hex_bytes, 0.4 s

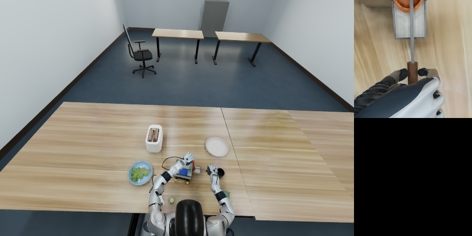R 288 1080 416, -16 98 11, 23 -8 97, 16, tips 5 82 132, 6 112 133, -5 80 89, -20 82 88, -33 86 82. L 141 984 453, 20 97 17, 71 -26 66, 15, tips -2 84 129, -4 113 130, 7 81 87, 20 83 85, 34 87 79. Camera 1147, 2 74 68, 100 -3 0

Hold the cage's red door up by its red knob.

6DF8047C57FF7FB805FFF800800800800800800800800800800800800800800800800800800800800800FFF800800800800800800800800800800800800800800800
